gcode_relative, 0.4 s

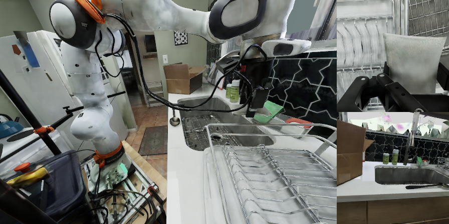R 371 -485 434, 3 1 -100, 86 51 3, 67. Camera -50 -553 627, 59 68 -43, 70 -70 -13

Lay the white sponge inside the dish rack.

G91 G1 X-72.4 Y-53.5 Z-37.7 A0.0 B-0.2 C-0.7 S26.7
